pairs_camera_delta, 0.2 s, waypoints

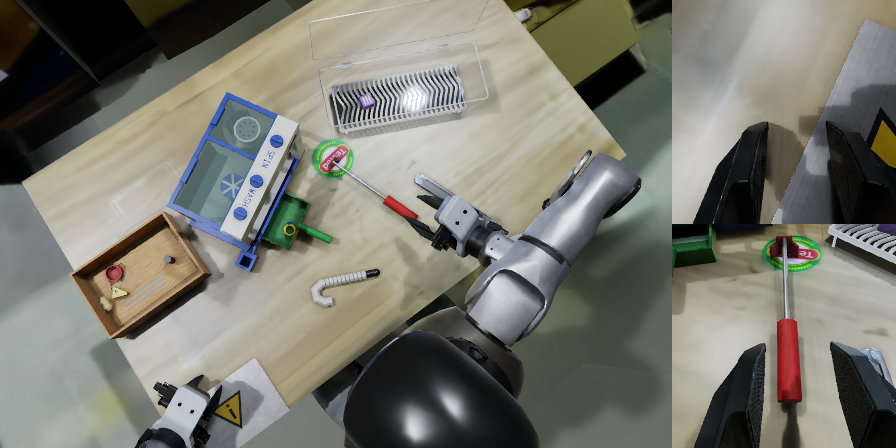R 132 -23 793, -73 -45 51, 58 -80 13, 35. L -207 264 789, 28 -44 85, 87 49 -4, 31. Camera 835, 0 -16 -99

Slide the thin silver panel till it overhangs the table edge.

R: position x=+1 y=+2 z=+0 rotation rx=-0.6 ry=+0.1 rz=-0.7 grip=+1 | L: position x=+10 y=+17 z=+4 rotation rx=-2.2 ry=+1.2 rz=-0.6 grip=+1
